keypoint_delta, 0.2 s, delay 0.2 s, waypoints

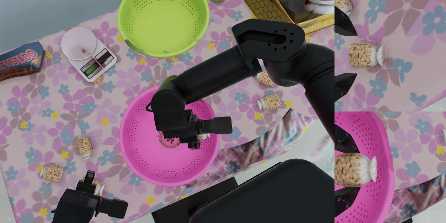R 101 870 81, 25 97 2, 4 1 -100, 65. L -283 894 -106, -25 97 8, -28 0 -96, 72. Camera 951, 0 98 18, 100 0 0

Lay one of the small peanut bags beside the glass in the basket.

R500525500501500486499500514 L499525501503499502501501494
